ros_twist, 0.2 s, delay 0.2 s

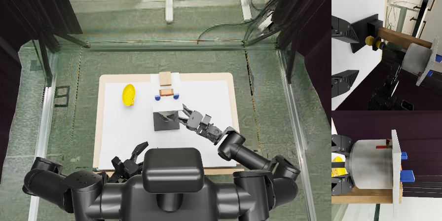R 415 -5 233, 52 86 0, 86 -52 -1, 41. L 239 67 161, 73 -63 -25, -52 -76 38, 62. Camera 3 16 1334, 34 -1 -94, -2 -100 1

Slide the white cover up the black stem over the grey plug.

right_twist: {linear: {x: -0.002, y: -0.009, z: -0.024}, angular: {x: 0.00, y: 0.00, z: 0.00}}
right_gripper: {position: 0.055}
left_twist: {linear: {x: 0.000, y: 0.000, z: 0.000}, angular: {x: 0.00, y: 0.00, z: 0.00}}
left_gripper: {position: 0.063}
